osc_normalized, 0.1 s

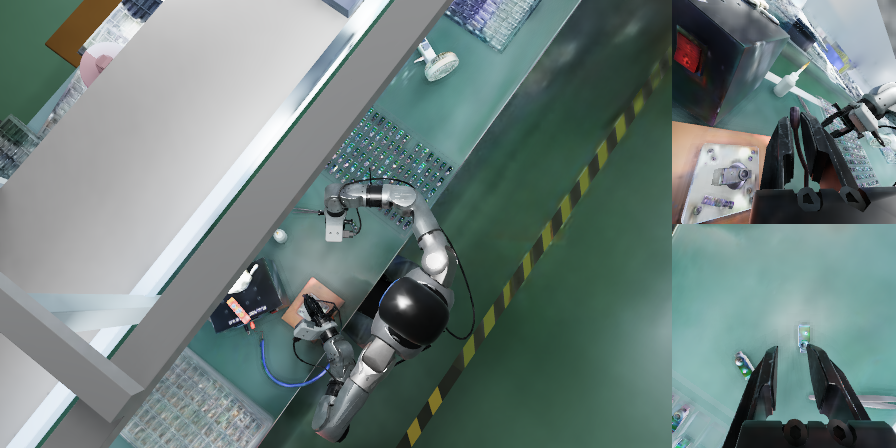R 285 -76 38, -26 35 -90, 83 56 -2, 24. L 228 129 126, 89 -35 -29, -9 -77 64, 8. Camera 164 82 1460, 9 -12 -99, -80 -60 0

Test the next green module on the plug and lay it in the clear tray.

[0.003, 0.010, -0.010, -0.005, -0.004, 0.021, 0.40, 0.000, 0.000, 0.000, 0.000, 0.000, 0.000, 1.00]
